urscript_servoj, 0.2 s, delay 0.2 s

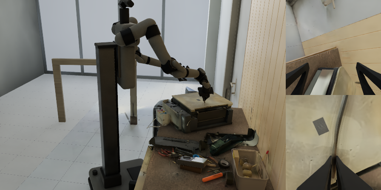R joints -21 19 -29 -73 -23 29 -56, 579 -117 190, 17 37 -91, 93 -37 2, 7. L joints -13 24 -14 -70 92 5 7, 663 261 253, 89 -9 -45, 36 -47 80, 88. Torso joints 720. Base. Camera -485 -1721 906, 33 88 -34, 94 -35 0
servoj([-0.3721, 0.3285, -0.5009, -1.2718, -0.3976, 0.5128, -0.9694]) # right
rq_move(234) # right
servoj([-0.2195, 0.4148, -0.2497, -1.2278, 1.6120, 0.0853, 0.1180]) # left
rq_move(6) # left
set_torso([0.720])
set_base([0.000, 0.000, 0.0000])

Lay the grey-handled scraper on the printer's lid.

servoj([-0.3735, 0.2657, -0.4755, -1.1667, -0.4395, 0.4519, -0.9678]) # right
rq_move(255) # right
servoj([-0.2286, 0.3833, -0.2394, -1.1948, 1.6076, 0.0645, 0.1059]) # left
rq_move(5) # left
set_base([0.000, 0.000, -0.0005])
